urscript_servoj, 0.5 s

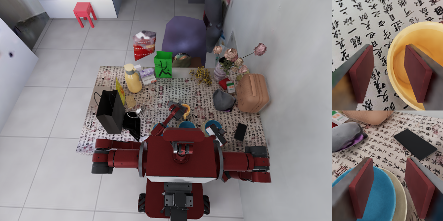R joints 100 -93 -124 -127 -58 113 58, 292 -348 151, 53 -63 -57, -82 -55 -15, 32. L joints -101 -124 135 -83 27 81 -18, 539 -34 84, 51 -26 -82, -44 -90 1, 32. Camera -169 49 1375, 46 3 -89, 3 -100 -2
servoj([1.7522, -1.6188, -2.1682, -2.2227, -1.0182, 1.9774, 1.0162]) # right
rq_move(165) # right
servoj([-1.7576, -2.1699, 2.3479, -1.4457, 0.4745, 1.4172, -0.3090]) # left
rq_move(168) # left

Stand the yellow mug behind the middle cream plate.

rq_move(163) # right
servoj([-1.8175, -2.2223, 2.3530, -1.5243, 0.4709, 1.5702, -0.2760]) # left
rq_move(162) # left
